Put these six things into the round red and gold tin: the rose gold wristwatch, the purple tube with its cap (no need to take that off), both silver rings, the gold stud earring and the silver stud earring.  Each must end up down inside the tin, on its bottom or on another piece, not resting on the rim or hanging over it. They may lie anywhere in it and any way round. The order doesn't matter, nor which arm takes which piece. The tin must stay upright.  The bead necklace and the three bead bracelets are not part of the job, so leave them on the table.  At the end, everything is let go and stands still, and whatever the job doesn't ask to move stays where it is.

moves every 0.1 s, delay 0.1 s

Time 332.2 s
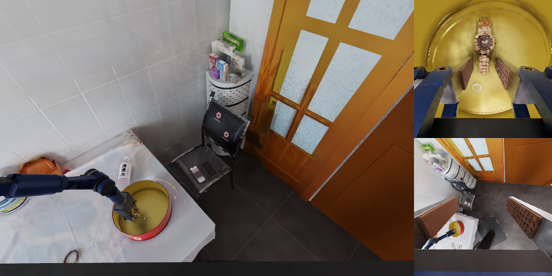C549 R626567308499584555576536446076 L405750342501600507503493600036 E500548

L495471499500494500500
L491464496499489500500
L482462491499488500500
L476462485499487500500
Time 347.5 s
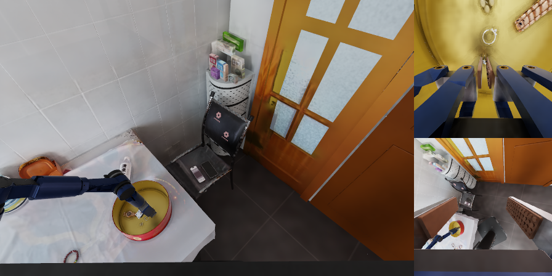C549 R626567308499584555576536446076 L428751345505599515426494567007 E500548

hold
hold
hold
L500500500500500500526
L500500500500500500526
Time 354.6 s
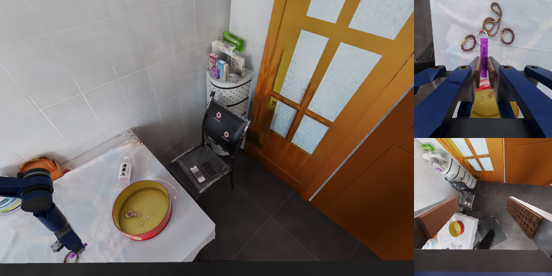C549 R626567308499584555576536446076 L382702298489599489424499565010 E500548

L528470539
L525473535
L522476530
L512488516
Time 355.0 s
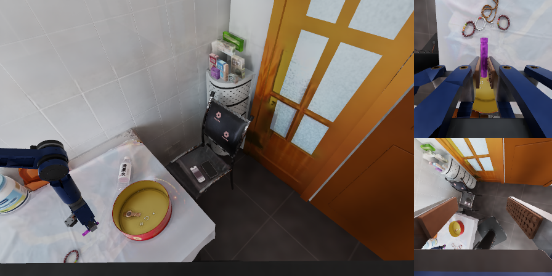C549 R626567308499584555576536446076 L392690312490599489424499566010 E500548

L503497505
hold
hold
hold
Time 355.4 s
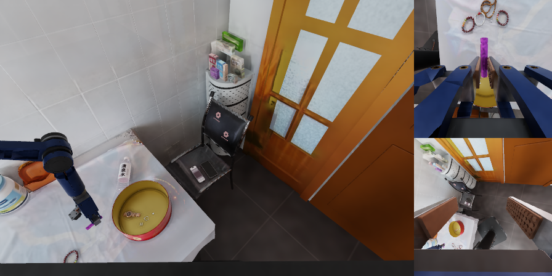C549 R626567308499584555576536446076 L393689314490599490425499566010 E500548

L501503502
L502510510501503499500
L504519519502507499500
L506528527503509500500
L509536532505511499500
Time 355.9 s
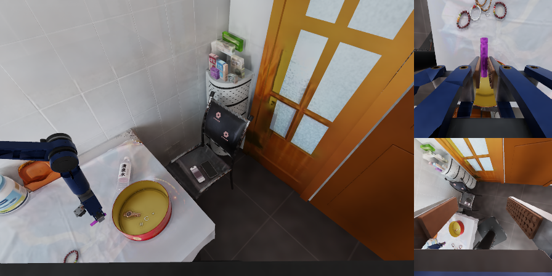C549 R626567308499584555576536446076 L394697321490599493430498572010 E500548

L511542534505514499500
L513547535505516500500
L517549534506517501500
L520550531506518501500
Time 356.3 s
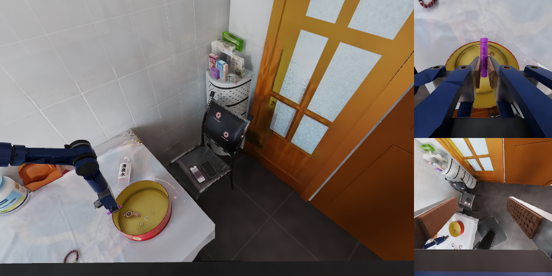C549 R626567308499584555576536446076 L399716338490599505449491586010 E500548

L523550526505519501500
L523547520505519502500
L524543515505519502500
L524539511504519503500
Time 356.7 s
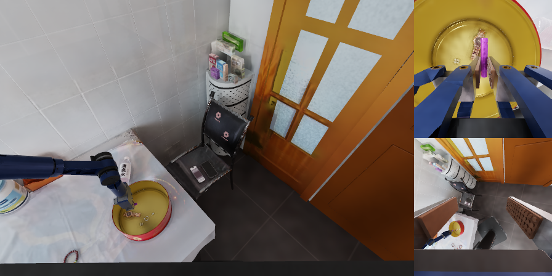C549 R626567308499584555576536446076 L408736348490598516477482596010 E500548

L523534506503517503500
L521528502503514502500
L517522500502512502500
L513514499501509502500
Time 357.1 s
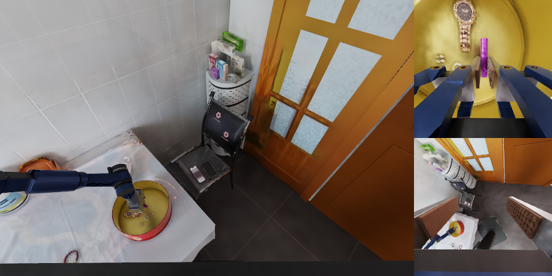C549 R626567308499584555576536446076 L417748351491597523500477597010 E500548

L508508499501505501500
L503503499
hold
hold
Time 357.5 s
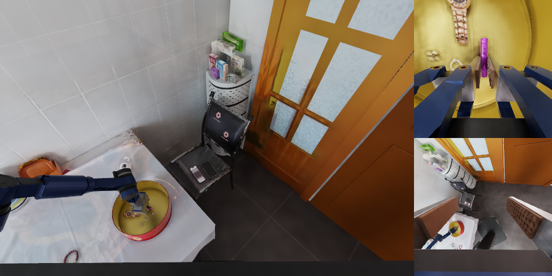C549 R626567308499584555576536446076 L419750350491597524504476597010 E500548

hold
hold
L500500500500500500519
L500500500500500500519
L500500500500500500515
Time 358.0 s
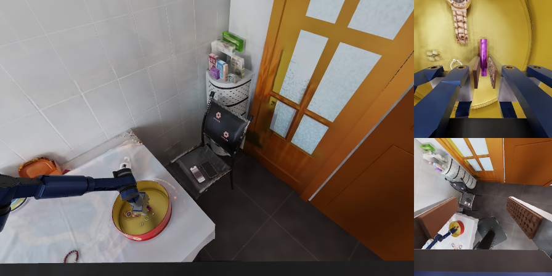C549 R626567308499584555576536446076 L419750350491597524504477597027 E500548

hold
hold
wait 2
L500491500
L500482500
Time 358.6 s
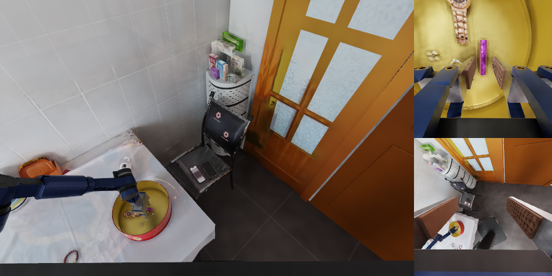C549 R626567308499584555576536446076 L419749349491597523504477597028 E500548

L490475493498493498500
L483471485497487497500
L474469479496486497500
L472469475496487497500
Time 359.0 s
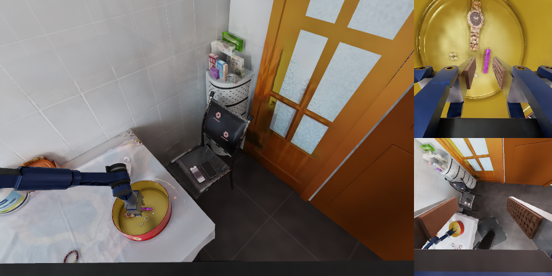C549 R626567308499584555576536446076 L413737343491598518489481598028 E500548

L468469474496486497500
L469471474496486496500
L469471473496486497500
L468470471496486497500
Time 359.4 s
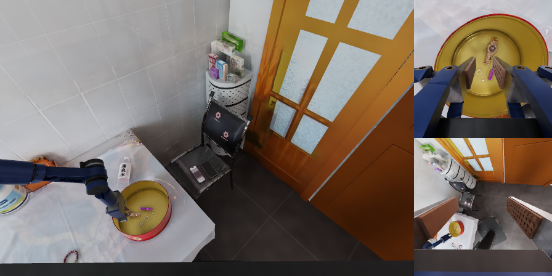C549 R626567308499584555576536446076 L401724332494599511468488594028 E500548

L472474475496486497500
L476479479496486497500
L487489488498492498500
L494497498
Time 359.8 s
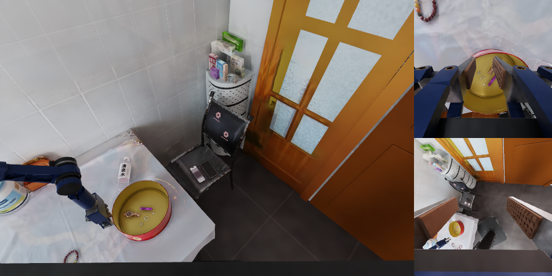C549 R626567308499584555576536446076 L391716323496600504451494587028 E500548

hold
hold
hold
L495508494499499499500
L481529477498496498500
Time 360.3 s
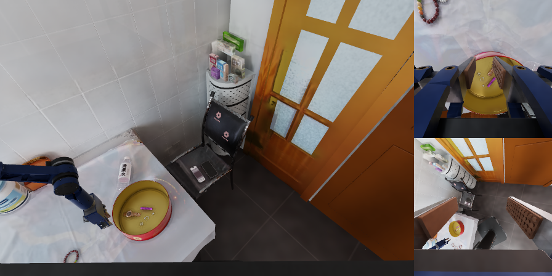C549 R626567308499584555576536446076 L391717322498600504451495587028 E500548

L460550456496493497500
L443559439496493498500
L433555432498493500500
L436542435499494501500
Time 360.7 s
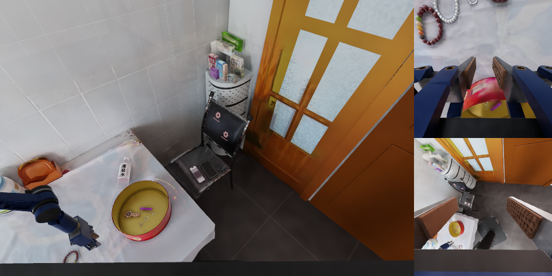C549 R626567308499584555576536446076 L370740300501600501443500582028 E500548

L455524455499496502500
L482509479
L497502496
hold
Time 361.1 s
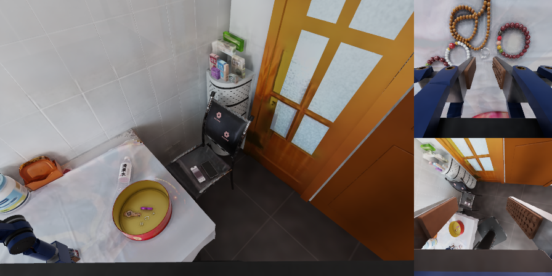C549 R626567308499584555576536446076 L359746288500600500440500580028 E500548

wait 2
L500504501
L501511502
L502513502
L502507500
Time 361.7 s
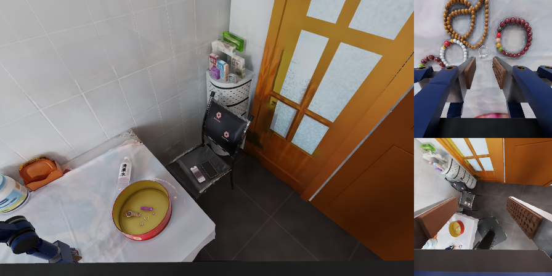C549 R626567308499584555576536446076 L359749290500600500440500580028 E500548

hold
hold
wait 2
L499501500
L499502499
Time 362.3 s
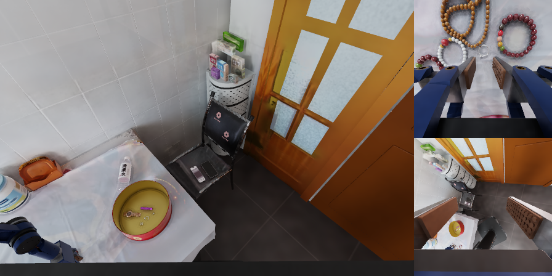C549 R626567308499584555576536446076 L359750290500600500440500580028 E500548

L500502499
L500502499
L500502499
L499502499
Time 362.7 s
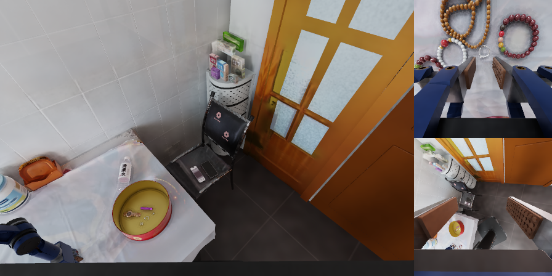C549 R626567308499584555576536446076 L359751289500600500440500580028 E500548

L499502499
L500502499
L500503500
L500503500
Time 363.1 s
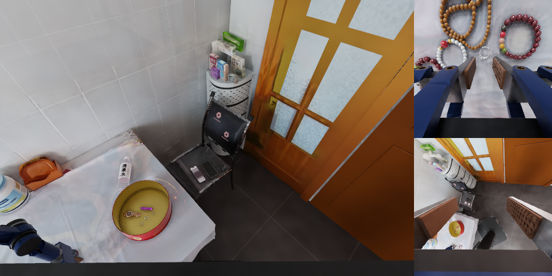C549 R626567308499584555576536446076 L359752289500600500440500580028 E500548

L500502500
L500502500
L500503500
L500503500
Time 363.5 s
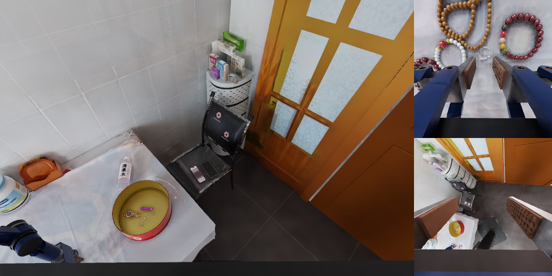C549 R626567308499584555576536446076 L359753289500600500440500580028 E500548

L500502500
L500502500
L499501500
L498500499
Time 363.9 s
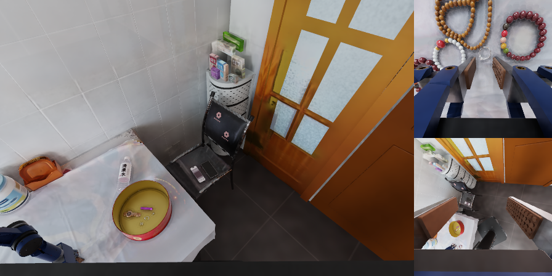C549 R626567308499584555576536446076 L359754289500600500440500580028 E500548

L497500498
L498500498
L498500499
L497500499
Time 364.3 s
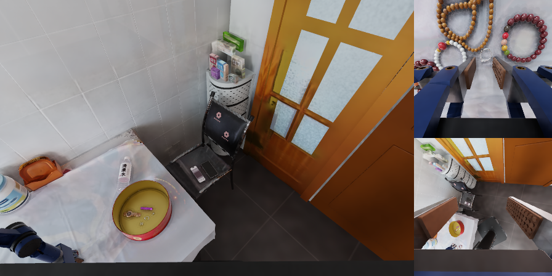C549 R626567308499584555576536446076 L359754288500600500440500580028 E500548

L498500498
L498500499
L498500500
L498500499
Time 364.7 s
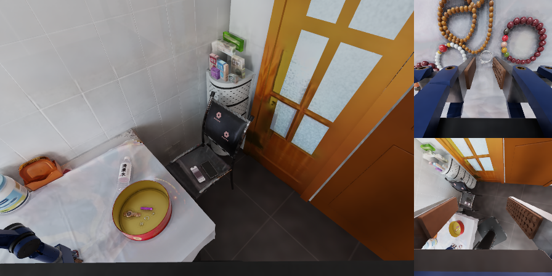C549 R626567308499584555576536446076 L358754288500600500440500580028 E500548

L498500498
L497500499
L498500499
L497500499
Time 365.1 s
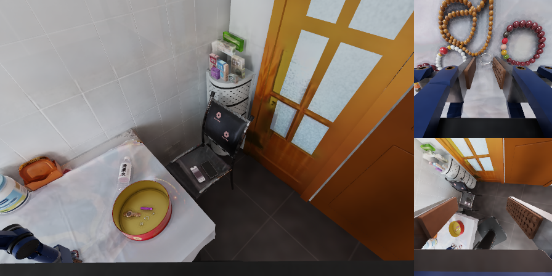C549 R626567308499584555576536446076 L357754287500600500440500580028 E500548

L498500499
L498500499
hold
hold
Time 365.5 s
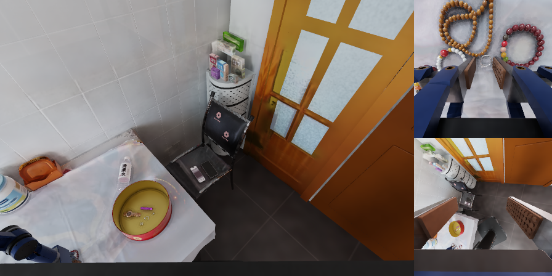C549 R626567308499584555576536446076 L357754287500600500440500580028 E500548

L500501500
hold
L499501500
hold
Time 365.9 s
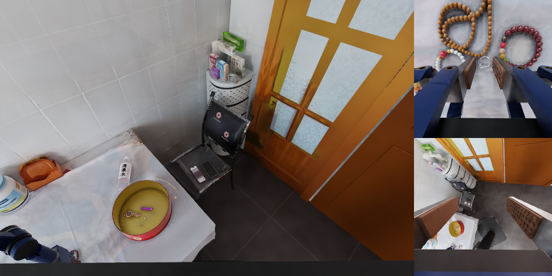C549 R626567308499584555576536446076 L356754287500600500440500580028 E500548

hold
hold
L500501500
hold
hold
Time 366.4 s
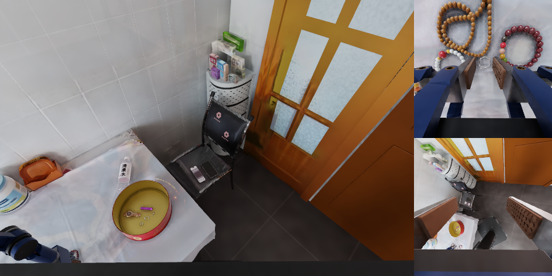C549 R626567308499584555576536446076 L356754287500600500440500580028 E500548

hold
hold
L500499500
L500498500
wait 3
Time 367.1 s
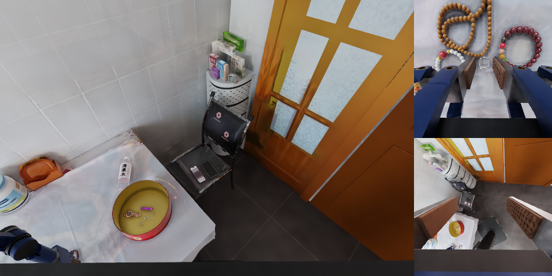C549 R626567308499584555576536446076 L356754287500600500440500580028 E500548

hold
L501500500500500500492
L502500501500500500492
L501499501500500500494
L499500500
L498500499
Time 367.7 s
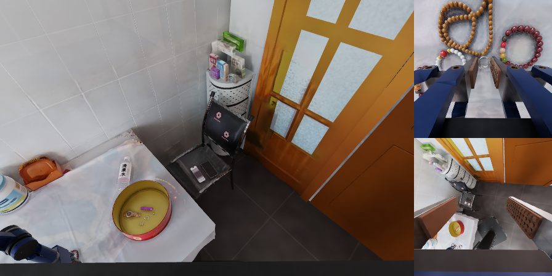C549 R626567308499584555576536446076 L357754287500600500440500580020 E500548

hold
L499500499
L499501499
hold
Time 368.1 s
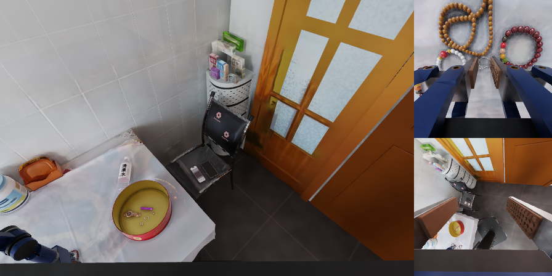C549 R626567308499584555576536446076 L356754287500600500440500580020 E500548

hold
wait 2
L500500499
L499500499
L499500499500500500495
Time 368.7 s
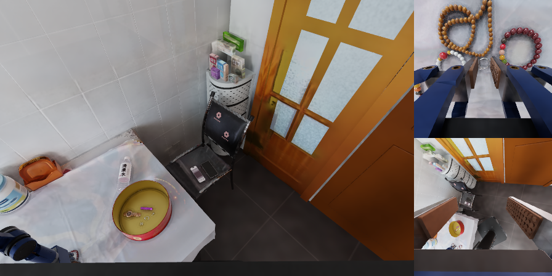C549 R626567308499584555576536446076 L356754286500600500440500580020 E500548

L500500500500500500495
L500500500
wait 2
L500500500500500500507
L499491500
L500482500
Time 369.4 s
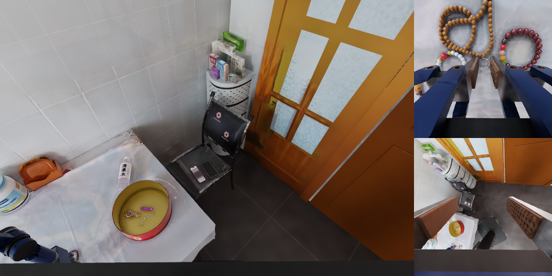C549 R626567308499584555576536446076 L356753286500600500439500580019 E500548

L506473506
L513466512
L521465520
L526464525
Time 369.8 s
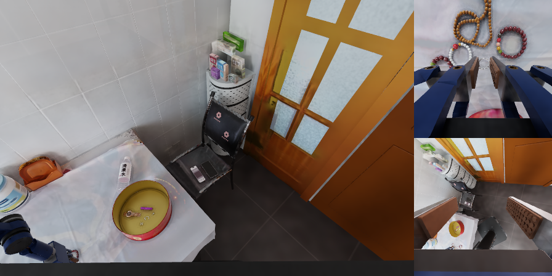C549 R626567308499584555576536446076 L361739290499600500439500579019 E500548

L531465527
L532466527
L533467528
L533468528
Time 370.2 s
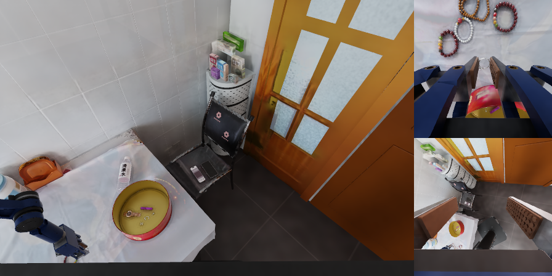C549 R626567308499584555576536446076 L374725300499600500440500580019 E500548

L534469528
L534470529
L530474525
L527477522
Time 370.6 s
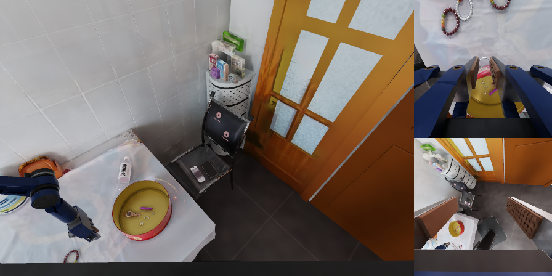C549 R626567308499584555576536446076 L387713312499600500440499580019 E500548

L515488512
L505497504
hold
hold
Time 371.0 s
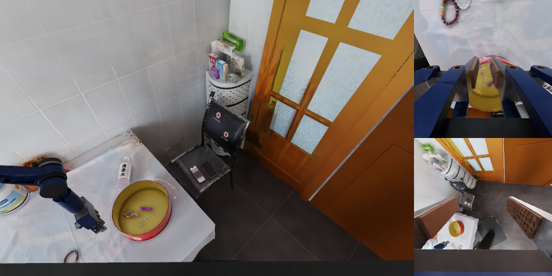C549 R626567308499584555576536446076 L391710315499600501440499580019 E500548

hold
L502505503
L504509507
L504511508
L504510507
L505510507501500499500
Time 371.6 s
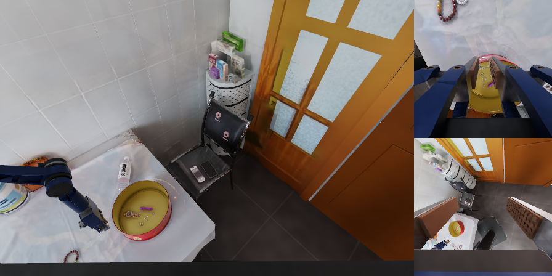C549 R626567308499584555576536446076 L392714317499600500440499580019 E500548

L506511507
L505511506
L505511507
L505509506
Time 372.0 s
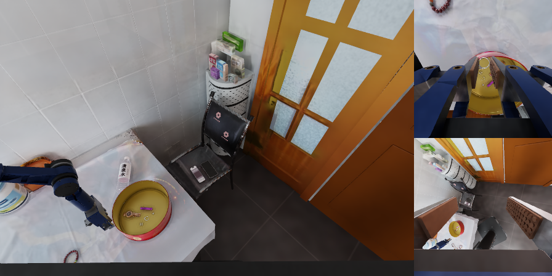C549 R626567308499584555576536446076 L394718321500600501440499580019 E500548

L506509506
L506511507501500500500
L506511507
L506510506
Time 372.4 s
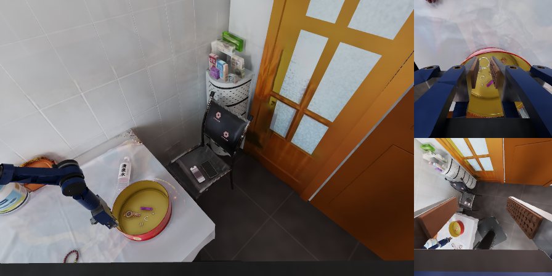C549 R626567308499584555576536446076 L397722323500600502439499580019 E500548

L507511506
L505507504
L505507504501500499500
L506509505
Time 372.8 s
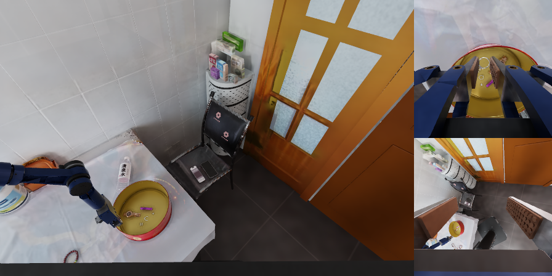C549 R626567308499584555576536446076 L399726326501600503439498580019 E500548

L506510505
L507511506
L508511506
L506507504
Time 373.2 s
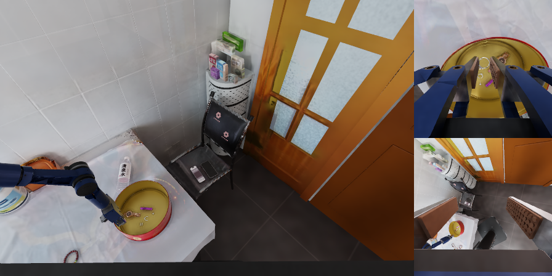C549 R626567308499584555576536446076 L401731328501600503440498580019 E500548

L505507503501501500500
L507509505
L508510505
L508510505
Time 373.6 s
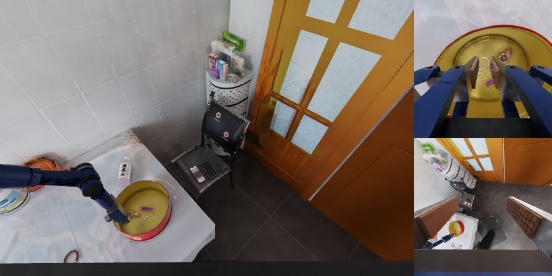C549 R626567308499584555576536446076 L404734330501600504440497580019 E500548

L508510505501500500500
L509510505
L510510504
L510510504
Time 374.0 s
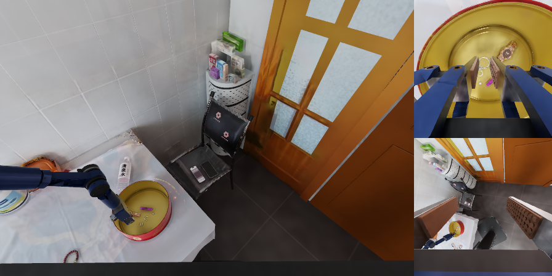C549 R626567308499584555576536446076 L407738333501600505440496580019 E500548

L509510505501500499500
L507508504
L507507502
L509509503
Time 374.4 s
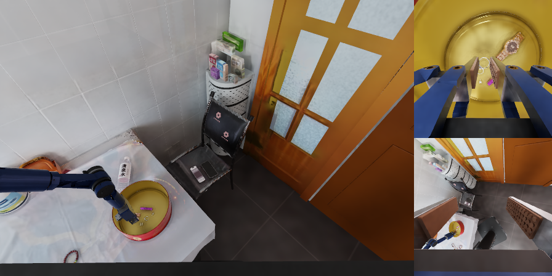C549 R626567308499584555576536446076 L411742334502600506440496580019 E500548

L510510504
L509508503
L510508503501500500500
L510509503
